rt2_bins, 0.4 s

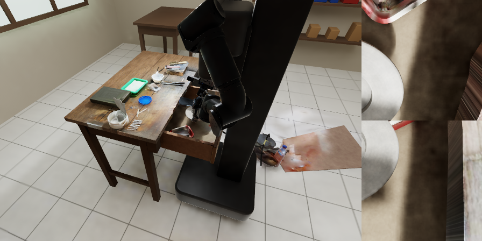R 75 -82 -74, 28 37 -88, 10 -93 -36, 47. L 59 28 -75, 35 -37 -86, 11 -90 43, 47. Camera -142 873 687, 24 -70 -68, -95 -32 -1

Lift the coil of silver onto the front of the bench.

0 131 139 190 137 128 122 148 134 142 190 113 127 121 149
